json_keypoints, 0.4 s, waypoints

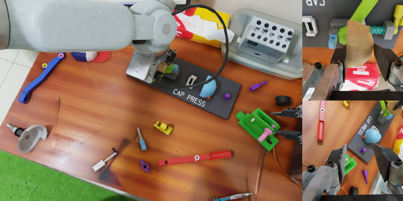R 461 -205 247, 11 61 -79, 77 45 45, 36. L 589 91 101, 27 -4 -96, 11 99 -1, 36. Camera 240 4 842, 29 10 -95, 32 -95 0
{"right": {"points": [447.8, -277.8, 341.1, 439.1, -217.3, 234.1, 482.0, -192.2, 259.4]}, "left": {"points": [556.8, 95.8, 216.8, 591.7, 119.2, 101.0, 585.5, 63.8, 101.4]}}

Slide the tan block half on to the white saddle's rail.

{"right": {"points": [447.9, -277.9, 341.2, 438.8, -217.7, 234.0, 482.6, -192.1, 259.7]}, "left": {"points": [561.4, 95.0, 214.7, 600.2, 99.4, 100.8, 598.1, 79.6, 101.1]}}
